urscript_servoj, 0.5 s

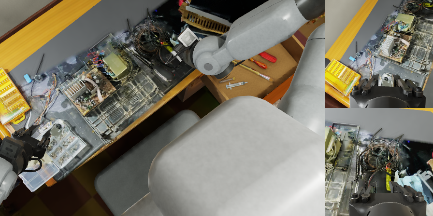R joints 31 28 -113 119 109 -1 39, 400 -248 49, 45 8 -89, 20 -98 2, 31. L joints 106 33 -44 -123 -74 19 3, 399 197 202, 34 -39 -86, -87 -47 -13, 31. Camera 97 18 1266, 14 -11 -98, -61 -80 0
servoj([0.5485, 0.4878, -1.9787, 2.0750, 1.9106, -0.0180, 0.6872]) # right
rq_move(165) # right
servoj([1.8450, 0.5810, -0.7680, -2.1408, -1.2992, 0.3268, 0.0565]) # left
rq_move(166) # left

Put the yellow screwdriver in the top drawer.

servoj([0.5981, 0.8496, -2.0141, 2.0270, 2.2216, 0.0242, 0.9939]) # right
rq_move(165) # left
